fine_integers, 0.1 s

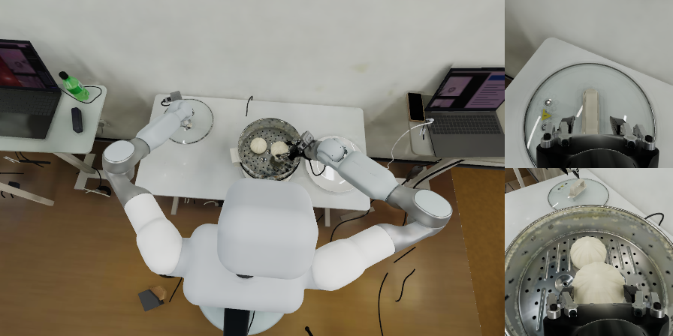R 501 -108 223, 33 55 -76, 85 -52 0, 68. L 705 386 112, 45 21 -87, 43 -90 0, 55. Camera -18 -8 1359, 35 2 -94, 8 -100 1
50066,-10794,22258,-23251,-13042,-8514,6751,70473,38570,11185,-28584,-6424,-7663,5540

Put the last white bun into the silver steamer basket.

50023,-9674,20845,-23216,-13248,-8442,2636,70471,38596,11181,-28590,-6421,-7666,5654
